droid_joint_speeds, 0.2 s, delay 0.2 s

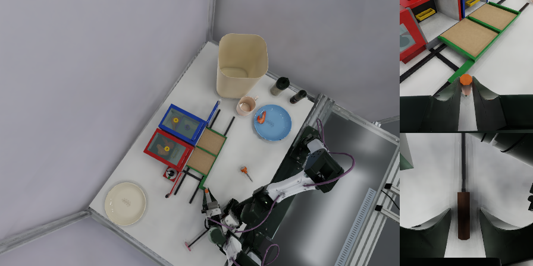R joints 72 124 74 13 2 2, 170 214 19, 28 76 -59, 94 -34 0, 43. L joints -6 102 11 81 38 6, 319 172 63, 71 -68 -14, -69 -72 0, 16. Camera 405 95 986, 10 -15 -98, -84 -54 0

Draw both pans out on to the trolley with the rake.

[0.00, 0.00, 0.01, 0.00, 0.00, 0.00, 0.49, 0.00, 0.00, 0.00, 0.00, 0.00, 0.00, 0.89]
